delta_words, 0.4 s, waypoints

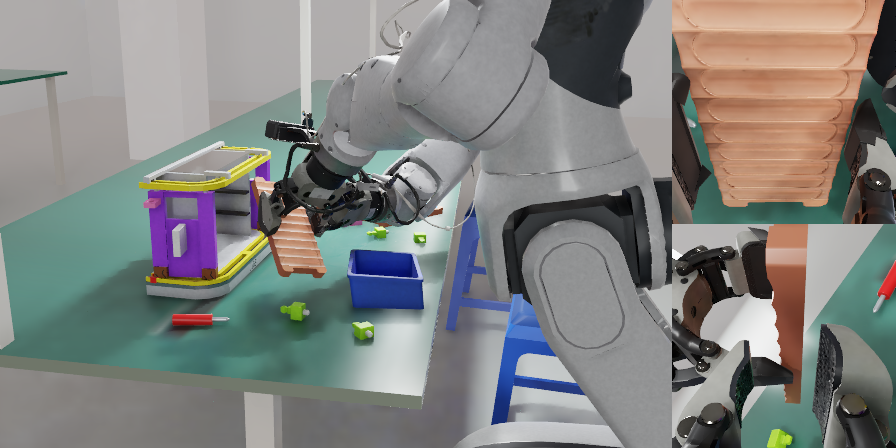R -40 320 1134, -67 -10 -74, -52 77 37, 32. L -69 326 1083, -47 77 43, 83 23 51, 75. Camera 452, 0 29 96, 100 0 0

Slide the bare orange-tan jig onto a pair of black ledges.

R left 16 up 2 near 11 tipaway 0 open 1 L right 0 tipaway 0 close 41
